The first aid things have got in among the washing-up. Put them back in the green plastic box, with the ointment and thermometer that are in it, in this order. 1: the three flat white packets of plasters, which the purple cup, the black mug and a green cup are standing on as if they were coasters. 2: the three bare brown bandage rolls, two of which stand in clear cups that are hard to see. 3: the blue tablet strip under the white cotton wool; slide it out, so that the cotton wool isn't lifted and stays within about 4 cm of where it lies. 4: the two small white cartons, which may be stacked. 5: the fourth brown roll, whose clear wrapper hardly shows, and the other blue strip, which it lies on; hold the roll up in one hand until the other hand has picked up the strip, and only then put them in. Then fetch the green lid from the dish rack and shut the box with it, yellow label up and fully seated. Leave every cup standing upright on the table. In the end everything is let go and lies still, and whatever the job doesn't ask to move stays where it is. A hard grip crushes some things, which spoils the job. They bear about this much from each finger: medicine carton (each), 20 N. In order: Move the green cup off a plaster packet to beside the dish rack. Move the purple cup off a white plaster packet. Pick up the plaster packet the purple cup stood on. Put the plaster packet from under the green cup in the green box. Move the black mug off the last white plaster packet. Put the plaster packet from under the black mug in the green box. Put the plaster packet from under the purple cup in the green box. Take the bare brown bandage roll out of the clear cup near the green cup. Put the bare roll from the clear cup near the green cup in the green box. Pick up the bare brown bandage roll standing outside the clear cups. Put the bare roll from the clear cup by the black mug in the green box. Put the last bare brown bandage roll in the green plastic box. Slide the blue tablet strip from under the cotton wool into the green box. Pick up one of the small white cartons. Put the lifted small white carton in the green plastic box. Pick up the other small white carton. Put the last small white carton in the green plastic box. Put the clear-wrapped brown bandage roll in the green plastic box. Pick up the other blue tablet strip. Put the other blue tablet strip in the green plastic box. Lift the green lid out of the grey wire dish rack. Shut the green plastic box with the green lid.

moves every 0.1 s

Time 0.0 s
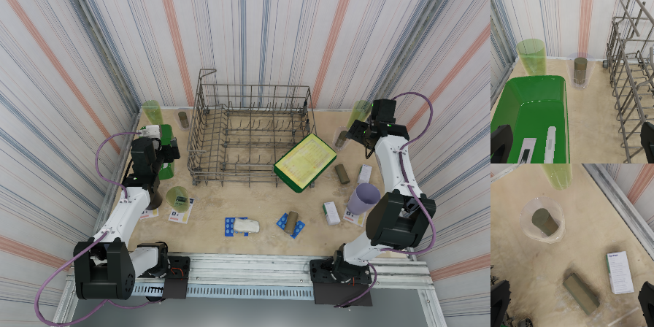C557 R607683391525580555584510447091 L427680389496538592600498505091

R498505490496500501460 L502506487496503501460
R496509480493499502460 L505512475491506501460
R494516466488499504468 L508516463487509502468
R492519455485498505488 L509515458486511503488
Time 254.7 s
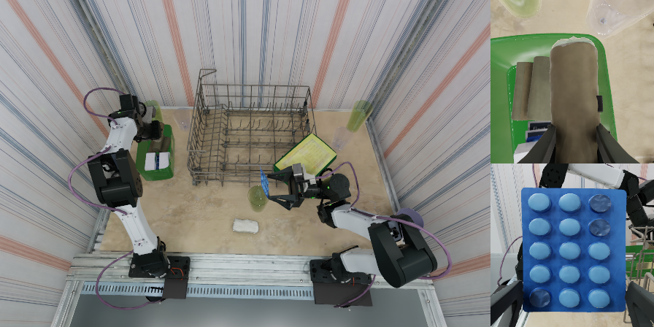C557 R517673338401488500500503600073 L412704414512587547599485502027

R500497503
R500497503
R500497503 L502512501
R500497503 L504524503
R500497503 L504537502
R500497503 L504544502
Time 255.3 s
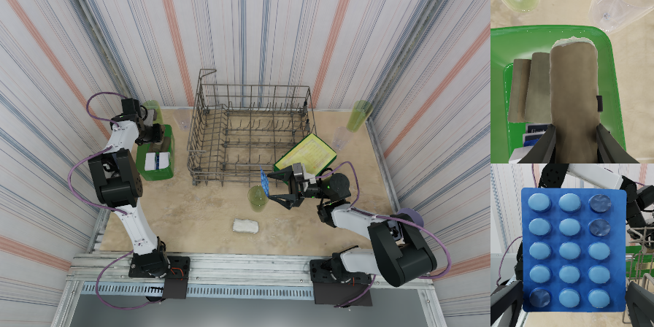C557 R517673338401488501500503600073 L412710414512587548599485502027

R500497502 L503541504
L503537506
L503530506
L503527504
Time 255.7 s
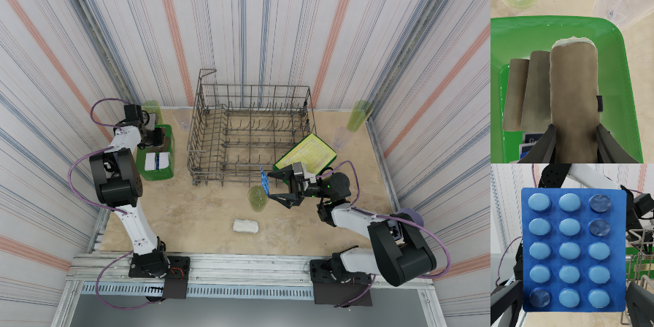C557 R517672339401488500500502600073 L411714415512585551599486502027

L503526501496501500518
L504525499495501499518
L504526498495501499511
L505526498494501499500
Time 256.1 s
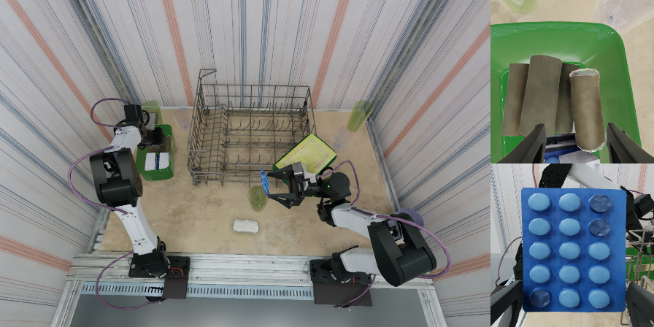C557 R517672339401488500500502600073 L411714415511585552599486502044

L505526498494501499500
L505527497494501499500
L505512494494501499500
L506498490494501499500
L509477483494501499500
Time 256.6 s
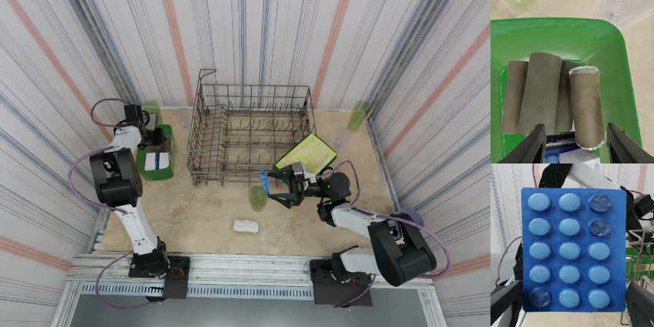C557 R517672339401488500500502600073 L412714414512586550599485502044

L511454479495501499500
L520436472502506497500
L528430466507512494500
L537439458509517490540
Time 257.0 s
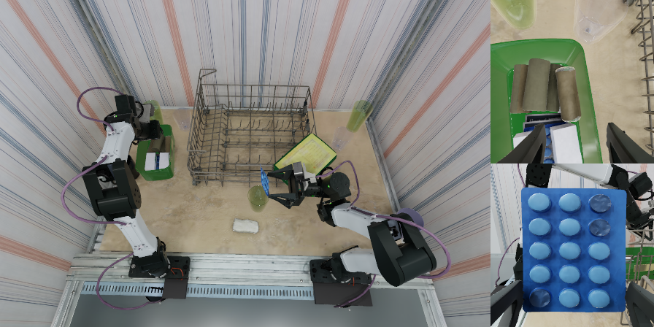C557 R517672339401488500500502600073 L415692408516581557599483496053

L541454454508520488540
L543466451506521487528
L544468453506522486508
L546463454508523486500
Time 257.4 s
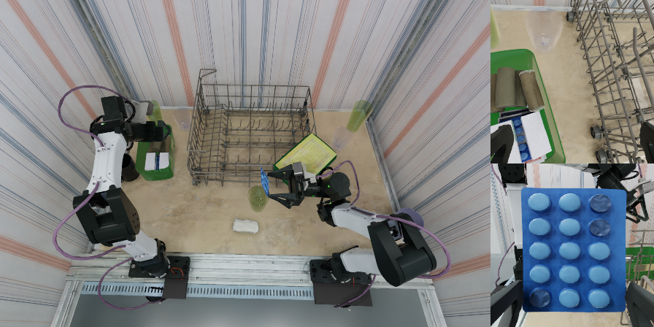C557 R517672339401488500500502600073 L426675395534570562594475477090

L547460455509524486500
L549463455509524486500
L550467455509524486500
L547476459508522486500
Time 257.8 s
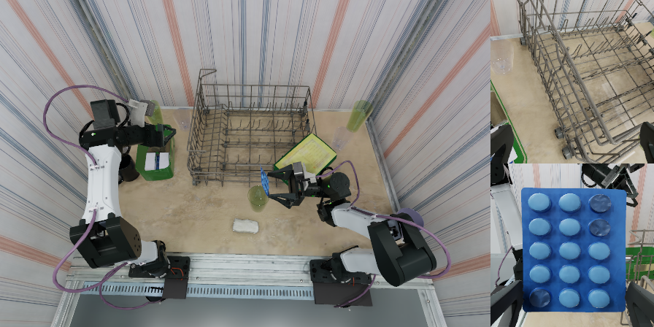C557 R517672339401488500500502600073 L437659383554556563584471455090

L545482463507521487500
L540487469505519488500
L540489472506518489500
L543490473507518490500
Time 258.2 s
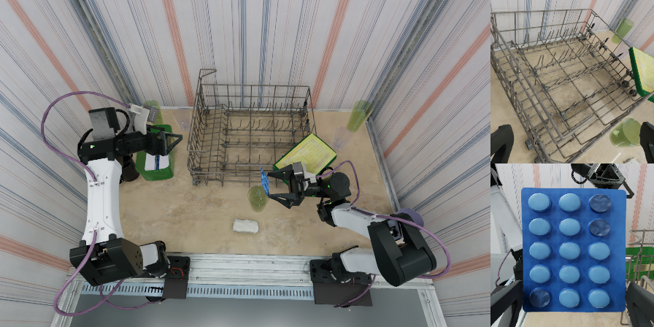C557 R517672339401488500500502600073 L445653374566545560575467442090

L542490474508517490500
L542488476510517490500
L542489478510516490500
L540492480509516491500
